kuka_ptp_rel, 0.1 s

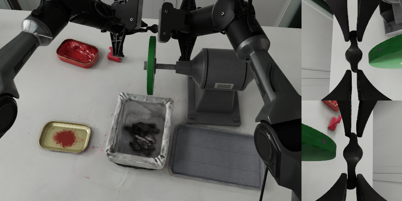R joints 19 129 -124 28 51 -94, 542 -29 202, 48 54 -69, 81 3 59, 11. L joints -17 125 -114 -43 48 104, 534 42 209, 46 -62 -64, -82 -1 -58, 6. Camera 1 -38 724, 53 6 -85, 10 -99 0

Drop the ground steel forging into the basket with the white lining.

R: PTP_REL {A1 0.00, A2 -0.05, A3 0.10, A4 0.01, A5 -0.03, A6 -0.03}
R: GRIP(0.0)
L: PTP_REL {A1 0.02, A2 -0.01, A3 0.08, A4 -0.05, A5 -0.04, A6 0.07}
L: GRIP(0.0)
